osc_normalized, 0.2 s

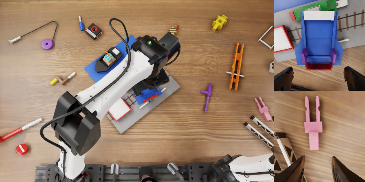R 190 -490 66, 24 6 -97, 27 -96 0, 37. L 287 -8 149, 0 1 -100, 42 -91 -1, 68. Camera 29 21 890, 31 1 -95, -1 -100 -1

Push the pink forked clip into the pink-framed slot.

[0.002, 0.000, 0.001, 0.003, -0.001, -0.004, 0.15, 0.000, 0.000, 0.000, 0.000, 0.000, 0.000, -0.50]
